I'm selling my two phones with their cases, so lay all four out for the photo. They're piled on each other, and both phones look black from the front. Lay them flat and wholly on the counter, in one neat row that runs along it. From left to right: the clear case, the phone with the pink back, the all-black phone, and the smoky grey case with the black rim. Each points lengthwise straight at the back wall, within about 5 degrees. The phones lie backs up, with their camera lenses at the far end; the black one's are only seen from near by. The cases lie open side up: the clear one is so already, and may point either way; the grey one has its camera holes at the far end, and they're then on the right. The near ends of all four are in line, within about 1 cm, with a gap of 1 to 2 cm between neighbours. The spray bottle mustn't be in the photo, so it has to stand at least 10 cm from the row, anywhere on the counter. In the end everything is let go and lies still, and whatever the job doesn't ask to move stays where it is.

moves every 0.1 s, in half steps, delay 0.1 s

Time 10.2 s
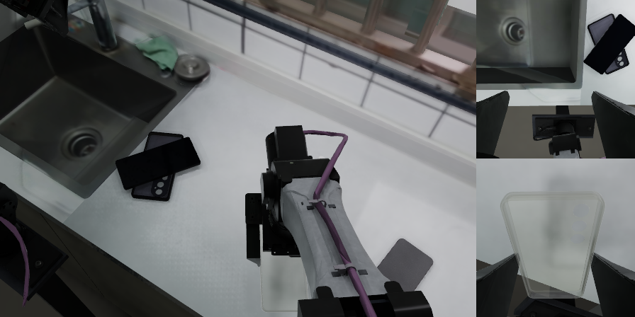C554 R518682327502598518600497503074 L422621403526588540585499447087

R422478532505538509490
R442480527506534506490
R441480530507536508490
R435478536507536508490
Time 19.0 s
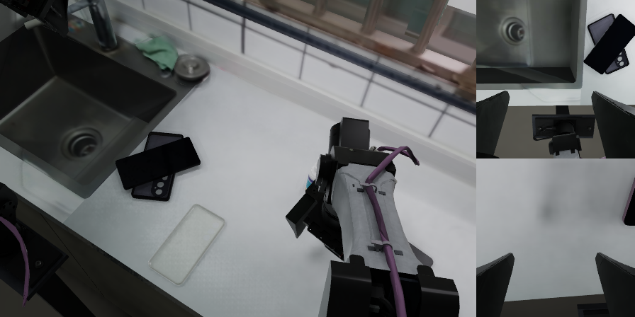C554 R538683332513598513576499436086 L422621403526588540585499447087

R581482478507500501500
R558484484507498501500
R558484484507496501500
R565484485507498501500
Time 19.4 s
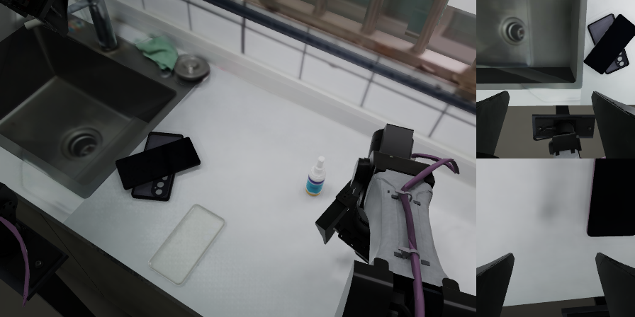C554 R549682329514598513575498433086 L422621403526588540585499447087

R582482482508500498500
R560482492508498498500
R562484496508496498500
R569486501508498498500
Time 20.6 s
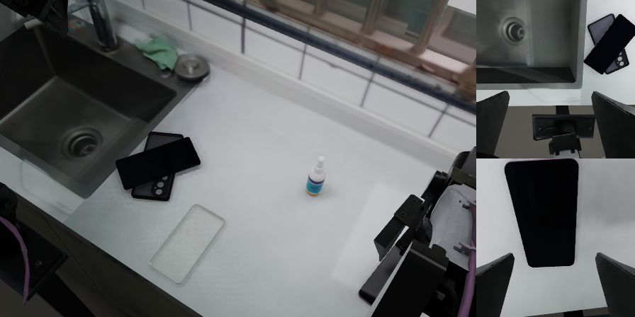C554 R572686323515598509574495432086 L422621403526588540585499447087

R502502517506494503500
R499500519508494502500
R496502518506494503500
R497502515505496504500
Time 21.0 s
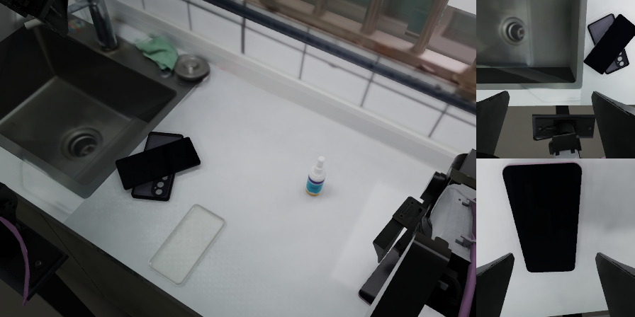C554 R572689324514599509574495433086 L422621403526588540585499447087

R494502515505496504500
R495498516506496503500
R495494516508496502500
R496494514506496503500
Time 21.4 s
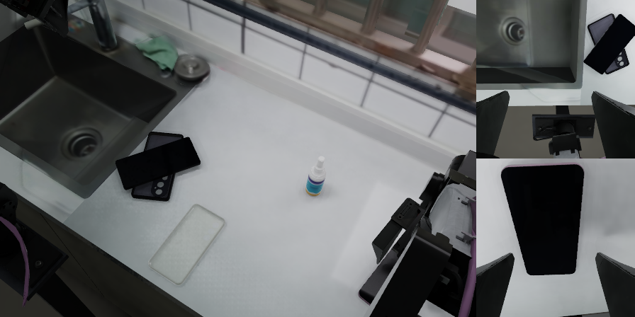C554 R572690324514599508575495434086 L422621403526588540585499447087

R496494514506496503500
R495494512506496503500
R496492514506496503500
R495492512506496503500
R496492514506496503500
R496492514506496503500
R496492514506496503500
R496492514506496503500
R496492514506496503500
R498492513505496502500
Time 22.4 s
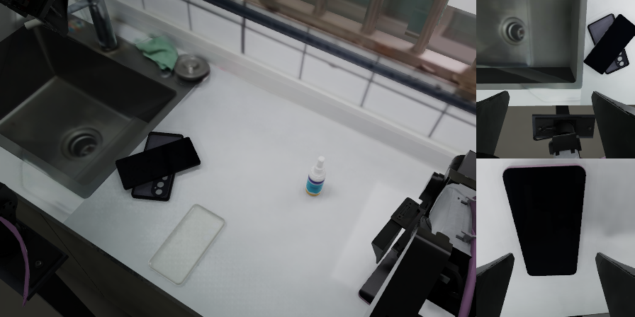C554 R572690324513599508575496434086 L422621403526588540585499447087

R499492510505498502500
R498494505
R500496504
R502496504
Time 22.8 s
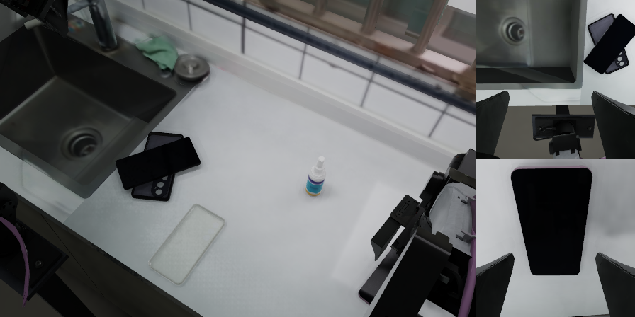C554 R571690325512599510576498435086 L422621403526588540585499447087

R502496504
R502496504
R502496504
R502496504
R504496503
R504496503
R503496501
R503496501
R503496501
R503500501
R502504499500500500500
R499514498496500502500
R498524496495498503500
R498526496493500504500
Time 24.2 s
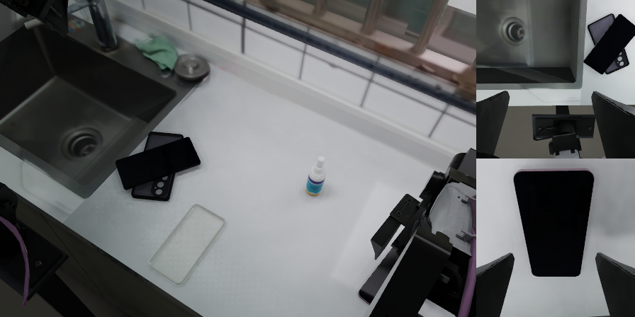C554 R571690326511599511576498435086 L422621403526588540585499447087

R497524495493500504500
R497522495493500504500
R498522496495500503500
R496522497495500503500
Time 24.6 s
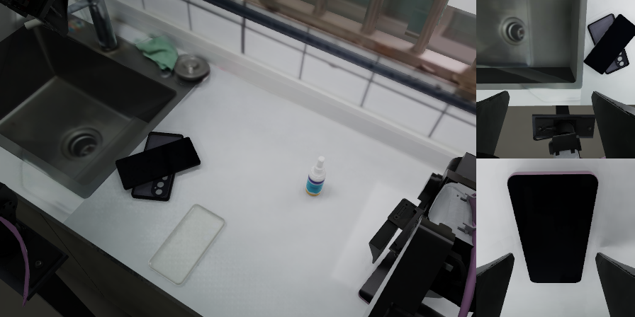C554 R571694325510599508576498435086 L422621403526588540585499447087

R498516496
R496514497
R498514496496498502500
R497512495
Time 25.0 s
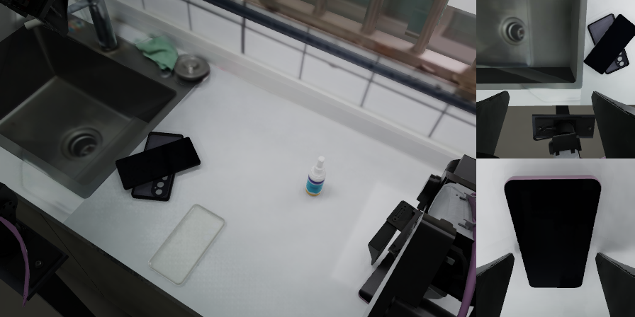C554 R571696325509599507576498435086 L422621403526588540585499447087

R497510495
R498506496
R496506497
R496506497
R498506496
R498506496
R498506496
R498506496
R498506496
R498504496
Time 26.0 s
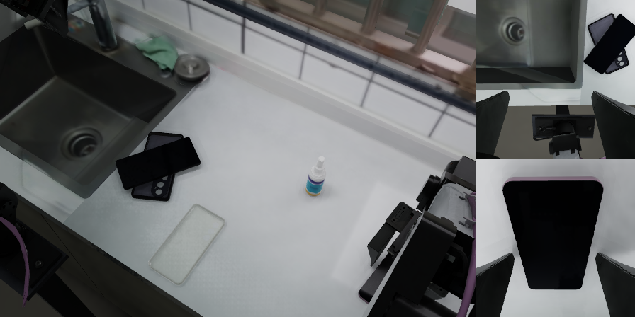C554 R571697325508599506576497436086 L422621403526588540585499447087

R498504496
R499502498
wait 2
R499502498498500501460
R499502498498500501460
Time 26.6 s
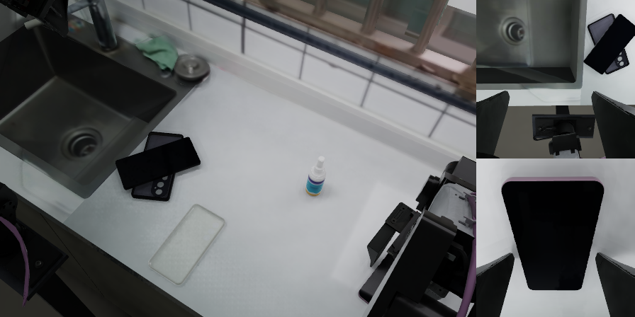C554 R571697325508600506577497436077 L422621403526588540585499447087

R499500498500502500460
R499500498500502500460
R499500498498500501460
R499500498500500500460
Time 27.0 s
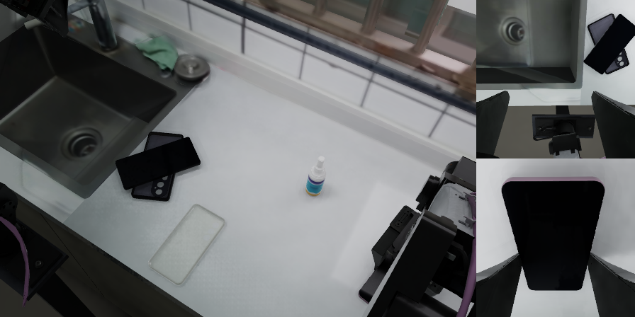C554 R571697325508600505577497436068 L422621403526588540585499447087

R499488498 L502500499
R498476496503502496490 L504500500501500497500
R499464498506502494490 L515502498501496490500
R500452500510502492490 L525504495499496482500
R498432501516500491490 L541506487499492469500
R496418505519500489490 L556502481498492460500
R485412510523500496490 L569500471495492450500
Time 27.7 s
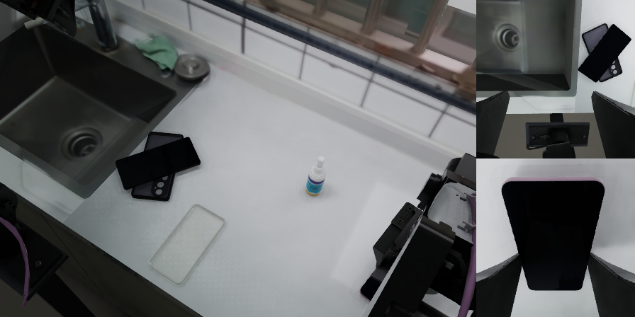C554 R571693325510599509577498436068 L425623404532585543586493449087

R475414514525500504490 L578502468492492445500
R461418528529498516490 L584504465487494443500
R451418543533498523490 L584504463483496441500
R439420552536498533490 L584504463479498441500
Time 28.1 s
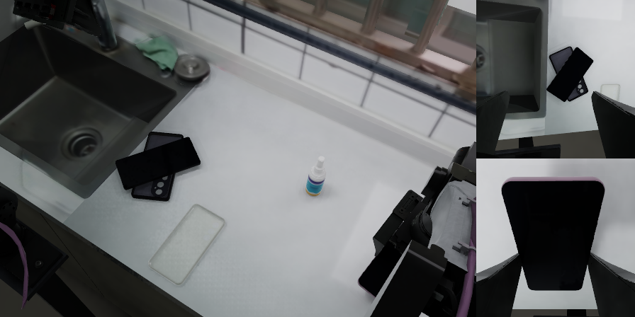C554 R567683327506598518577507437068 L436624403550573545583472452087

R430420555537496539490 L583504461475502443500
R445436542531498531490 L560500464479502457500
R442432544532498533490 L559500463475506459500
R434428546532498537490 L568498465478508455500
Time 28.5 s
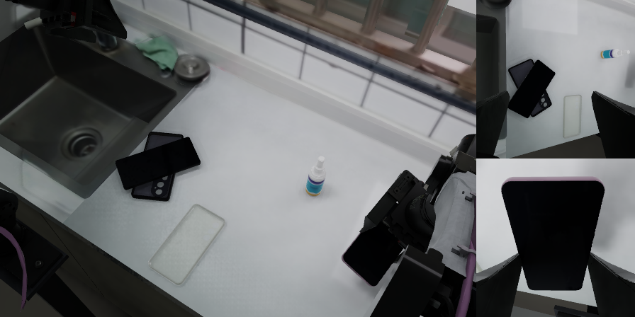C554 R560677334489595530576527441068 L447627401567562541574449456087

R445434537528498530490 L555498467481508465500
R439428538529498532490 L554502461473510464500
R434424541532498537490 L561498466476512461500
R444428535528498530490 L551498468477510467500
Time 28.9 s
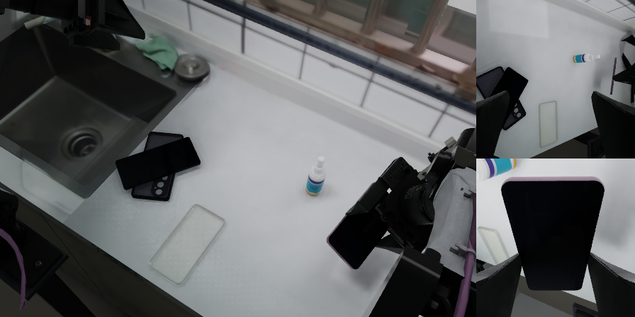C554 R552672339475588539571544445068 L456628400579550536562434457087

R440420540532498533490 L552502462471514468500
R436414545535496538490 L560500464471516464500
R445420537531498531490 L550502466473516472500
R440414536531496535490 L553514464465520474500
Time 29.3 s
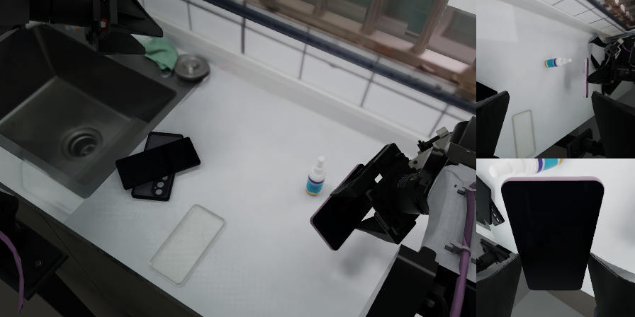C554 R545667345461579548563560452068 L465627398588537528546421459087

R434410538533496539490 L562514468466522471500
R440418528528496535490 L550514470470520478500
R433416523527496540490 L550520466463524482500
R428414523529494544490 L558512468464526476500
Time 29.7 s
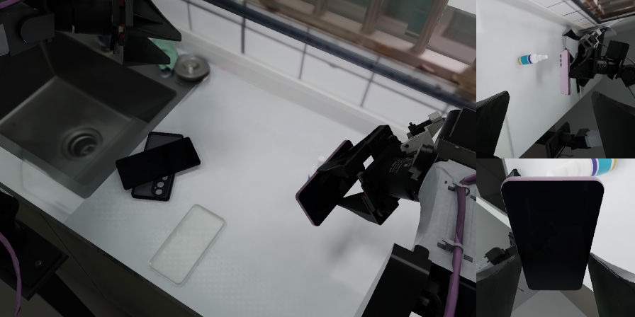C554 R538660353451566557555574462068 L474628396595526517531412465087

R436428512521494539490 L547512469468524483500
R428430506518492545490 L549522464461528487500
R426426511520492548490 L557516466464532484500
R436434499514494542490 L547514469468528488500
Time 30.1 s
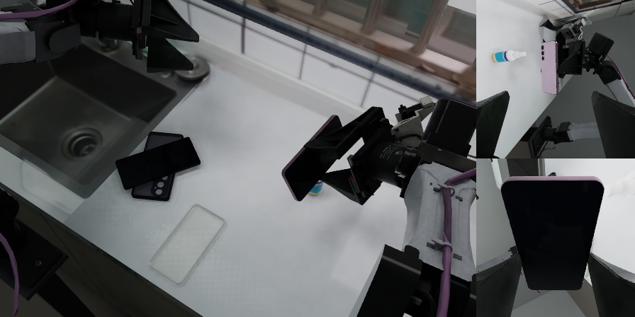C554 R531653360442548565545586476068 L483629394599515504516406471087

R430430493508492548490 L546522468462530493500
R429424500513490548490 L553512468465534490500
R440434494507490542490 L545508470470530491500
R435444490498488547490 L548506471469532494500
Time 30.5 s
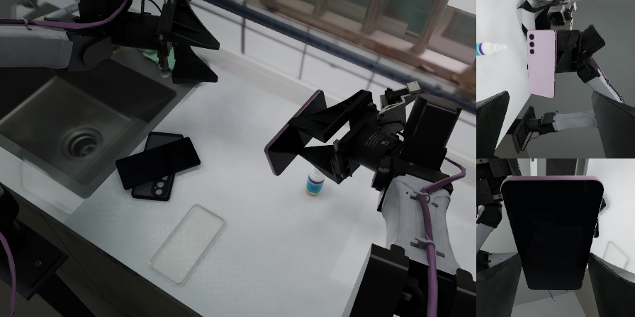C554 R523644366434528570531595492068 L492634391599508489506402484087

R436450496503488546490 L554494473475534491500
R433466498499488544490 L555504467477536492500
R438500495482486542490 L544520464476532497500
R461520496473492533490 L527514471482524501500
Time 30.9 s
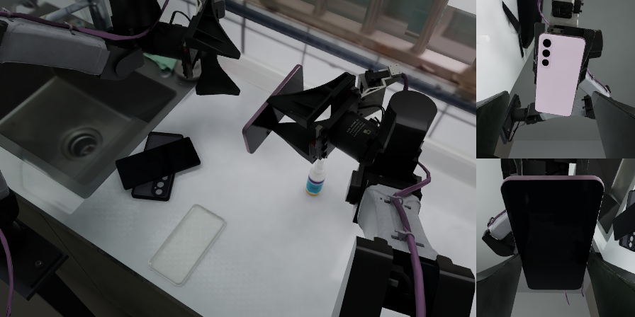C554 R512635368426506567516598509068 L501637387596501473499400494087

R475524496477494524490 L518510474488518500500
R480520493485496515490 L513504479496514497500
R480522493490496510490 L513508479497512499500
R482524492490498508490 L513512482497510499500
